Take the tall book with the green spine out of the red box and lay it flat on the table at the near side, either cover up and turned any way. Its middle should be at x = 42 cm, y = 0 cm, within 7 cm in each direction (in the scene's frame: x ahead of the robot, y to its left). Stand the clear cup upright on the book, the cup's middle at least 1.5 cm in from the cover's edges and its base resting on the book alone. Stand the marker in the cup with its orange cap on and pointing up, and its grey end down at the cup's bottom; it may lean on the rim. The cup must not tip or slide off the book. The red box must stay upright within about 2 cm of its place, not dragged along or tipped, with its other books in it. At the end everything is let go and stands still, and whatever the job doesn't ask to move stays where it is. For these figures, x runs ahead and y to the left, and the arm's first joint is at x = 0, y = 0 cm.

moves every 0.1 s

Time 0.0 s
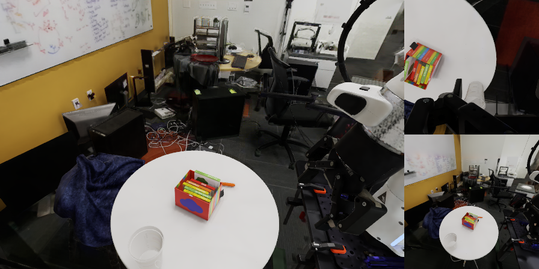C535 R553577315474596509497509400088e679481339

R494508511499502499460
R488515523499504498460
R482523534498506497460
R482522532498505498469
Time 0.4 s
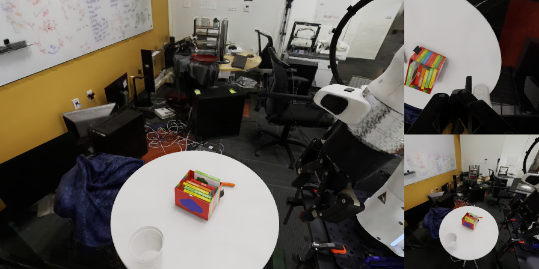C535 R552581320476597509492508401062e676480338

R479524534498504498478
R478524534498504498487
R477526538498504497500
R480522532498503498500
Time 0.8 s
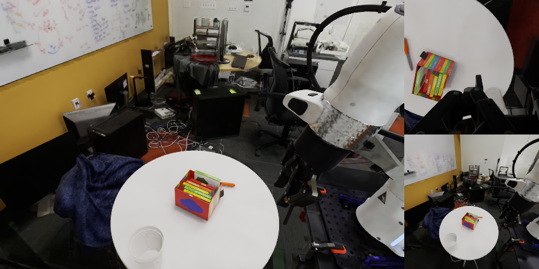C535 R547588329480598509486506401044e667476337

R479522533498503498500
R477522533498503498500
R474523536498504497500
R476519531498503498500
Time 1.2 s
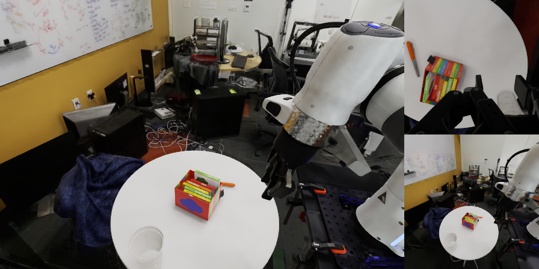C535 R543594339483598508480504402044e657474338

R474520532498503497500
R473521533498503497500
R472523537498504497500
R475520532498503498500
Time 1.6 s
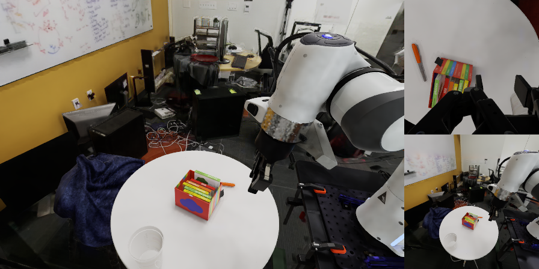C535 R538600348486599507475503403044e645473341

R474522533498503498500
R473523534498503498500
R472525538498504498500
R475521533498503498500
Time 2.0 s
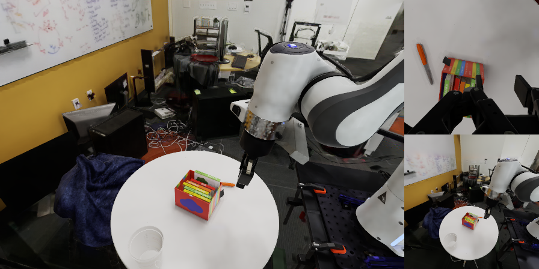C535 R534606357489599505470502405044e634473345

R474523534498503498500
R473523535498503498500
R472525539498504498500
R475521534499503498500
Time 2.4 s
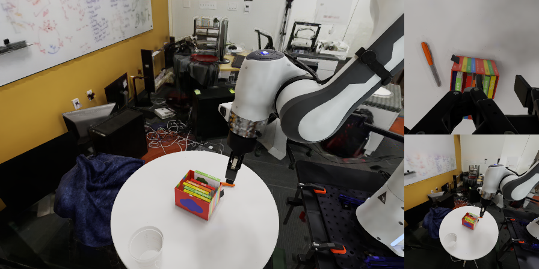C535 R529613366493600503464500407044e623476351

R474523535499503498500
R473524536499503498500
R473525538498504498500
R476522535499503498500
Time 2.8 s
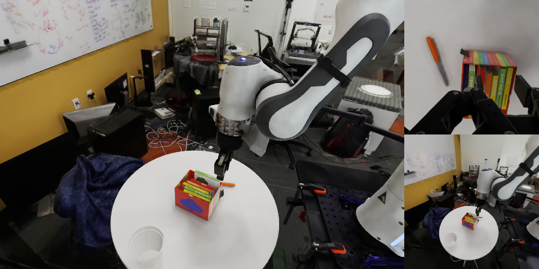C535 R523619375495600502459500409044e614479356

R478520533499503498500
R480517529499502498500
R482514525
R485512522499501498500
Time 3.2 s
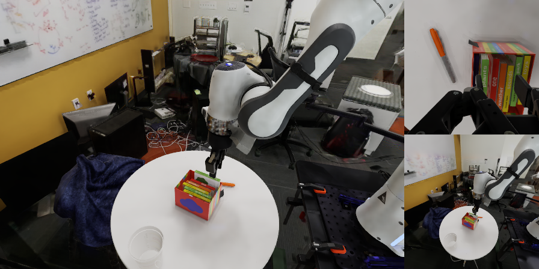C535 R519624382496600500456499410044e607483361

R488510519
R490507517
R492505515499500498500
R493504514
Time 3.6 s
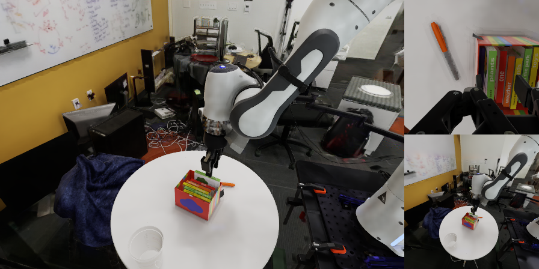C535 R516627385497600500454498411044e603486363

R494504513
R494504513499500498500
R495503511
R496501509
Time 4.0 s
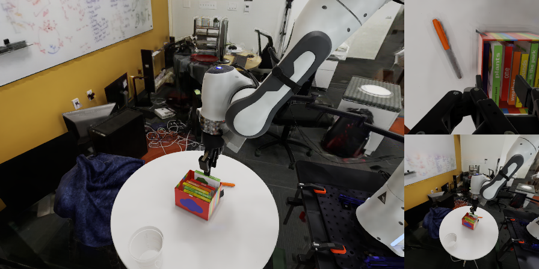C535 R515628388498600500453498412044e601487364

R497500506
R498499505
R499498505
R499498504
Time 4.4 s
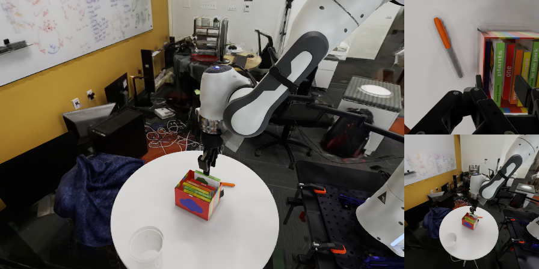C535 R515628389499600499454499411044e601488365

R499499503
hold
hold
hold
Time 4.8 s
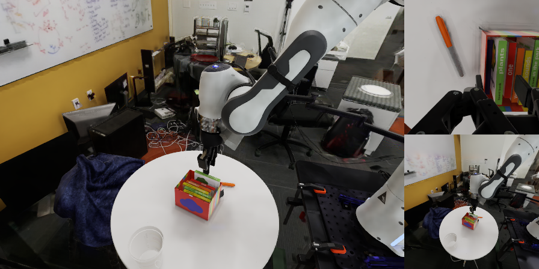C535 R515628389499600499454499411044e600488365

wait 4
R498508496
R495517493
R495526493
R494532495
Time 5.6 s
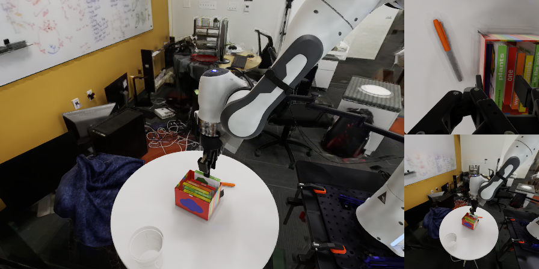C535 R515632388501600498454498411044e599490366

R493528497
R493522500
R493514501502500502500
R493507502503500502500
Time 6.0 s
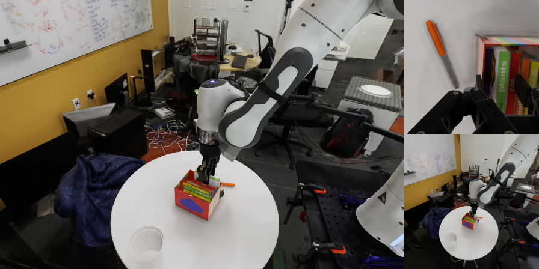C535 R515639387501600497454498411044e595493367

R494503502503500502500
R494502501503500502500
R495501501503500502460
R495502502503500502460
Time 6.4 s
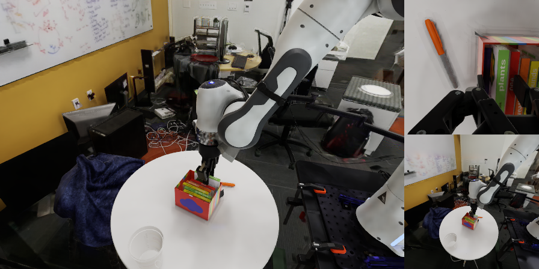C535 R514639387501600497455498411036e594493367

R496502502503500502460
R497502501502501502469
R498502500501501501478
R500501500501501501488
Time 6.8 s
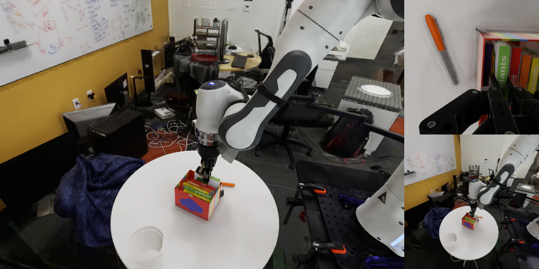C535 R513639388500600499455499411011e594493367

R500501500501501501490
R500501500500501501490
R502501499500501500490
R502501499
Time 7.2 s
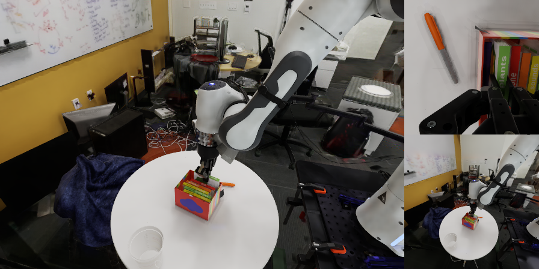C535 R513639388499600500454499411011e594493367

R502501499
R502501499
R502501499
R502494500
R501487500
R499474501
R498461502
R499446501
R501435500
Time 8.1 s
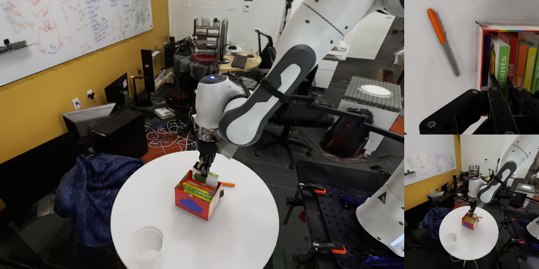C535 R511633389498600501454500411011e597491366

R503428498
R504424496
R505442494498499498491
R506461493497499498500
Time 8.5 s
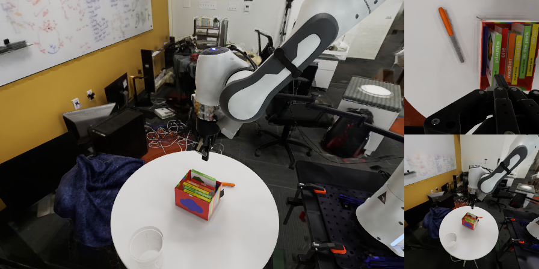C535 R511616390497600502453501412000e605485362

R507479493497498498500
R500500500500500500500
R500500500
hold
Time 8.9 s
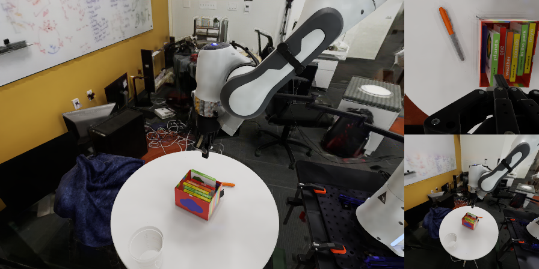C535 R511615390497600502452500412000e606484361

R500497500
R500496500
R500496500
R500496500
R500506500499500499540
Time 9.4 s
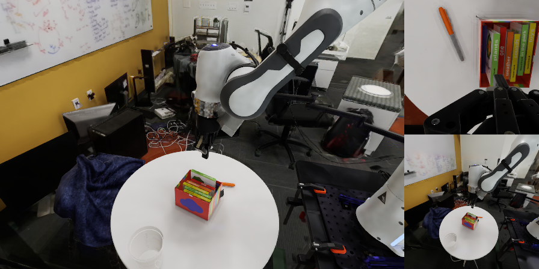C535 R511615390497600502452500412002e605484362

R501514501499501499540
R501521501498501499540
R500518501499501499532
R500517502499501499523
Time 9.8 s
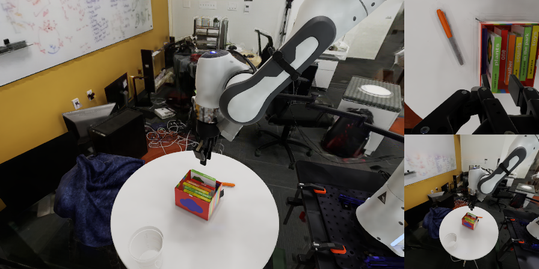C535 R511620389498600501452500412034e603486363

R499514502499501499515
R499512502499501499506
R498511503
R497510503
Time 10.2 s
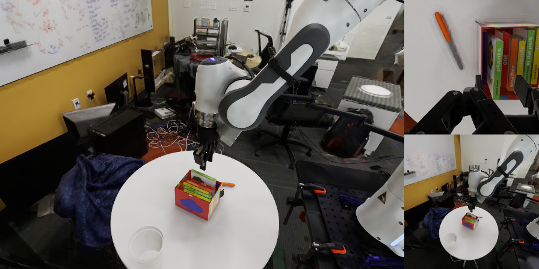C535 R512624389499600501451500413045e601487364

R497509503
R497509503499501499500
R497507503
R496505503
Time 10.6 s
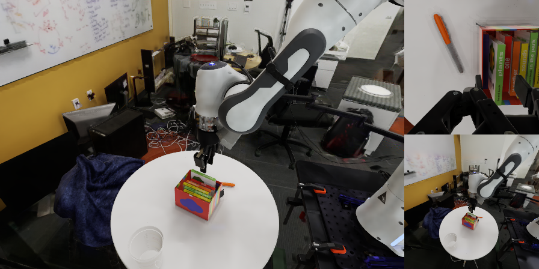C535 R512627389499600500451500413045e600488364

R495502504
R494500504
R494499504
R495499503
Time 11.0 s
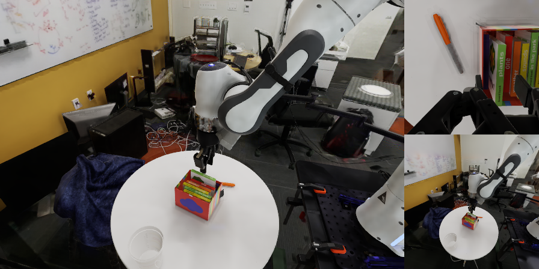C535 R512627389499600500450500413045e600488364

R495499503
R496499503
R498500502
hold
